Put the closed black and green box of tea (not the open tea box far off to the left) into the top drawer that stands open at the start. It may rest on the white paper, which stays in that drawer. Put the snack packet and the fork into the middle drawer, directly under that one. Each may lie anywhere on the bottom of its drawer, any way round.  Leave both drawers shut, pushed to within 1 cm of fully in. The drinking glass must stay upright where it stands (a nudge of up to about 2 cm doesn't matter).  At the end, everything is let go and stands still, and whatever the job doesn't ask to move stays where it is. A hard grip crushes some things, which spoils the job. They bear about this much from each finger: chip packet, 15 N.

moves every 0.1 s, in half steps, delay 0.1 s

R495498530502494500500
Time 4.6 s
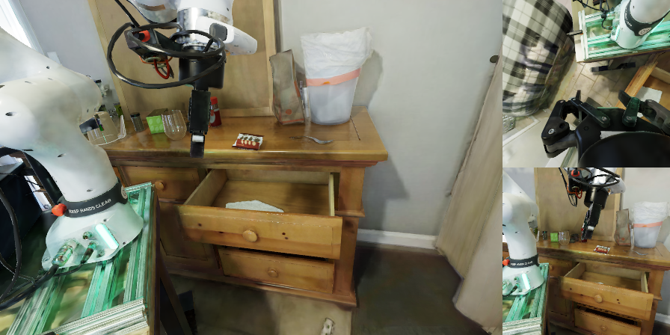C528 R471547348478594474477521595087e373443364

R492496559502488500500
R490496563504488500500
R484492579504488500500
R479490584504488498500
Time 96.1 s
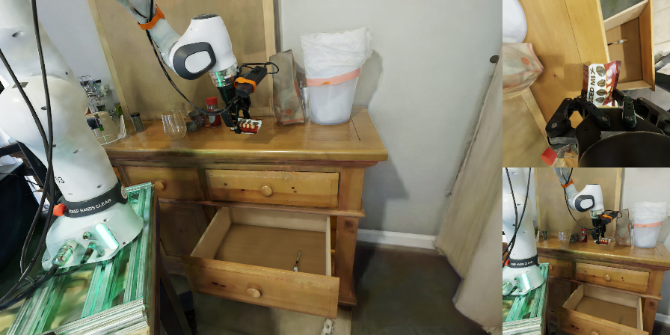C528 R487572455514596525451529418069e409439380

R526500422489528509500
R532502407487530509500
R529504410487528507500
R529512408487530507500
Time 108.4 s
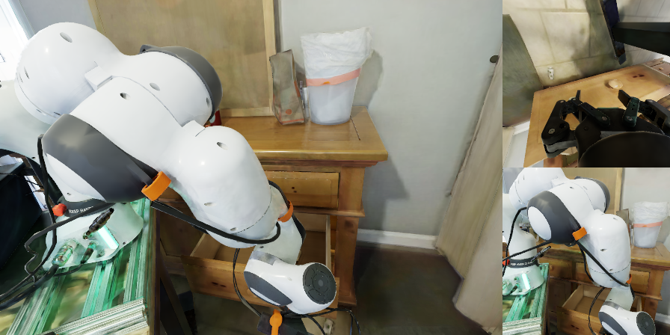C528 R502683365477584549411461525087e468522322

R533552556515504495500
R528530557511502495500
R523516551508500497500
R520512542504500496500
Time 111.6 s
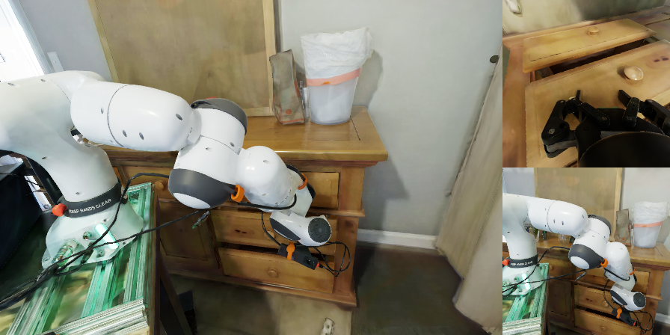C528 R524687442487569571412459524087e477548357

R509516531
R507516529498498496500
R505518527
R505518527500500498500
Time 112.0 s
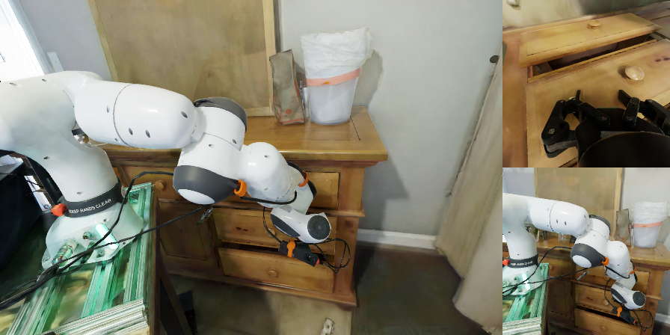C528 R526687445488569571411460524087e477548360

R505516529e499510546
R503516526e501506548
R502516522
R500514516
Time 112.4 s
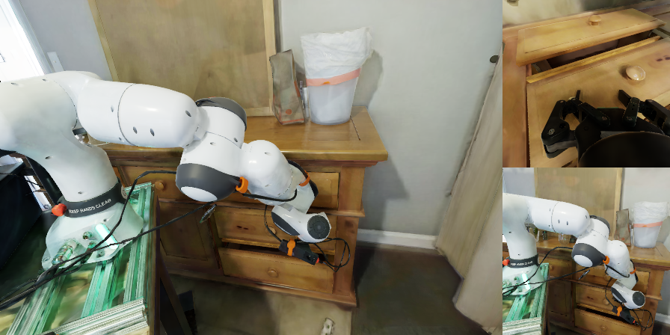C528 R526688446489569572412460525087e477549363

R498510518
R498508518
R498506518
R498504518
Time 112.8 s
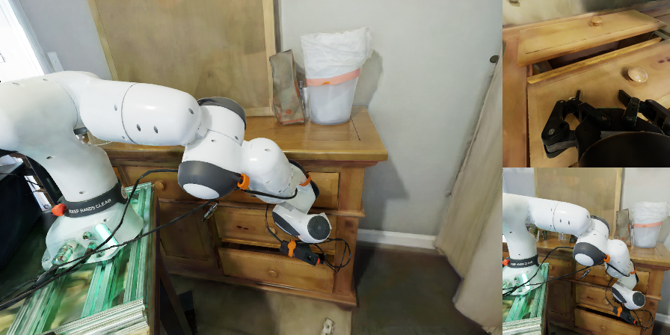C528 R527689446489569571411461524087e477549365

R496502518
R496500518
R496500518
R494494495
R491488471
R488480444
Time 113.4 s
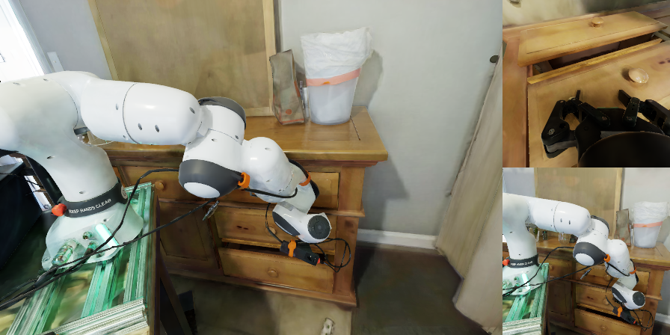C528 R527689446489570571411461524087e477548365

R482470416
R479468407
R474454395
R471442393e511410427
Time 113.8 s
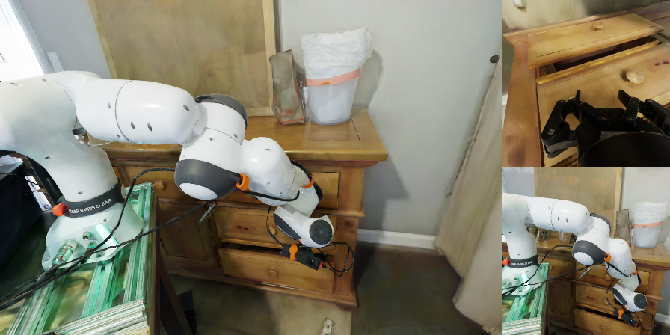C528 R528687439490569572411462525087e478545360

R470422398e513392431
R469408404498494502500
R471396413498494502500
R468392416498494502500
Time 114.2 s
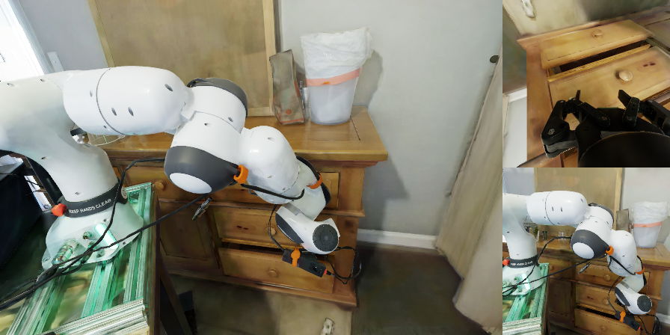C528 R529678428492568572411462526087e479536351

R465402424498494504500
R465412430498494504500
R463442446498494504500
R462466460496496504500
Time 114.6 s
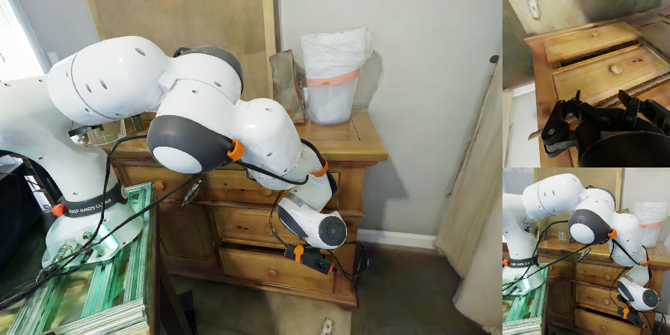C528 R530665420491568573411462525087e479523345

R463486472496496504500
R466496478
R470498477
R476498476
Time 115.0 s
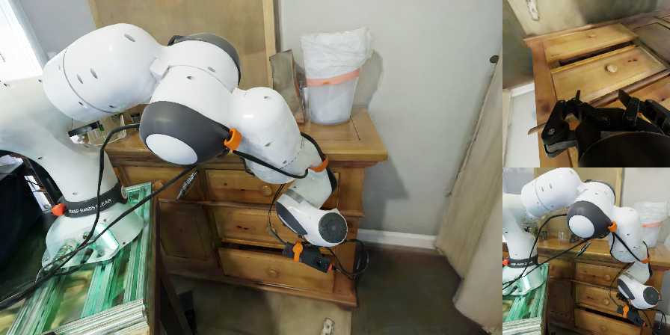C528 R528662418490568572411461524087e479519343

R482498478
R489494485
R495496491
R498498498
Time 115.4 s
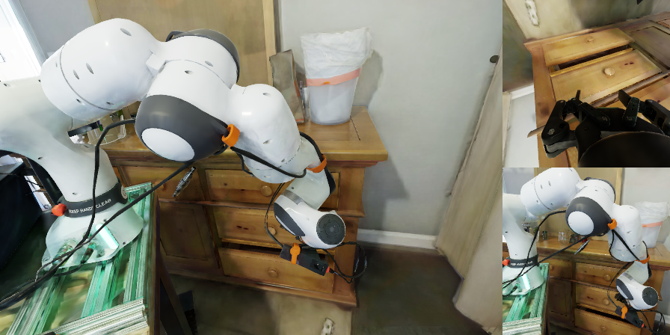C528 R525662416489569571411461524087e479517343

hold
R502502502
R504504502
R504504502
R504504502
R504504502
R504504502
R504504502
R504504502
R504504502
R502502502
R502502502
R502502504
R502502504
R502502502
R502502502
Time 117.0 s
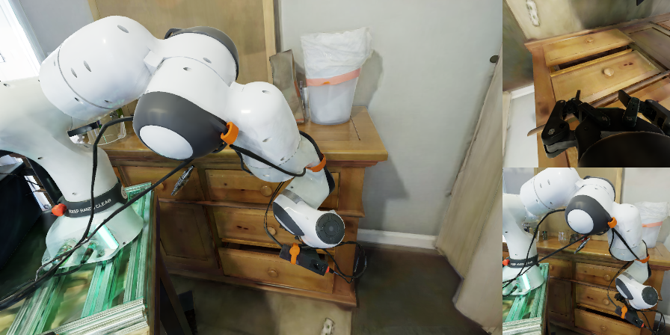C528 R525662415489569571411461524087e478516342

R504502502
hold
hold
hold
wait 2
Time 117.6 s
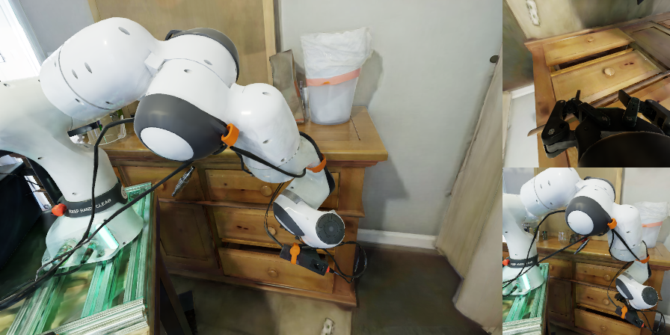C528 R526662416489569571411461524087e478517342

hold
hold
hold
hold
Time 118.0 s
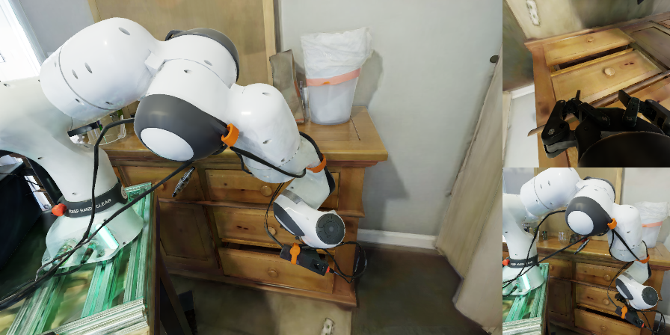C528 R526662416489569571411461524087e478517342

hold
hold
hold
hold
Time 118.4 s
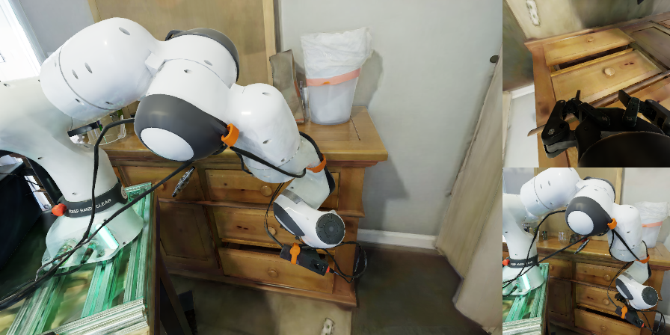C528 R526662416489569571411461524087e478517342

hold
hold
hold
hold
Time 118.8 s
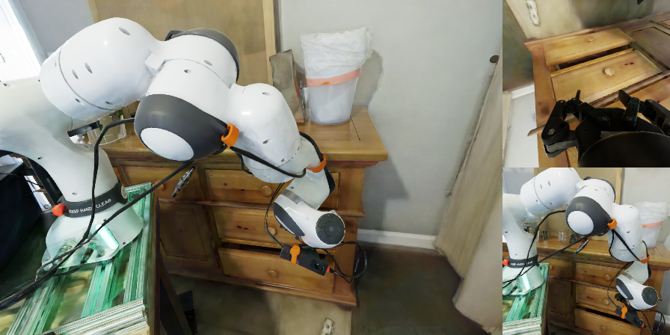C528 R526662416489569571411461524087e478517342

done
